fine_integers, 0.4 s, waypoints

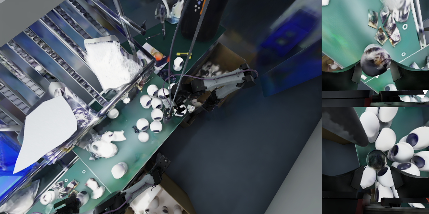R 202 -47 271, 14 69 -71, 98 -21 -1, 87. L 281 796 206, 35 33 -88, 81 -57 11, 80. Camera 133 155 1114, 15 -18 -97, -77 -64 0
20163,-4718,27111,-19745,-15845,-7972,8700,28143,79600,20602,-25768,-13885,-7284,8037

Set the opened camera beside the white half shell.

20169,-4715,27125,-19772,-15839,-7966,8700,28480,79353,21889,-25763,-13665,-7503,5608
